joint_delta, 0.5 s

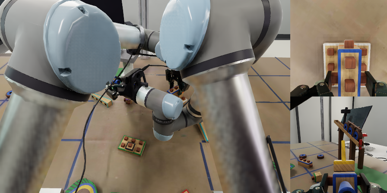R joints 114 -46 121 -248 -61 -5, 485 126 178, 60 79 -11, 80 -61 3, 53. L joints -125 -135 -67 -68 91 16, 557 -170 70, 1 1 -100, -78 -63 -1, 54. Camera -67 -31 587, 74 2 -67, 2 -100 -1

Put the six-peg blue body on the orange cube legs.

R500500500500500500461 L501498496505500500460
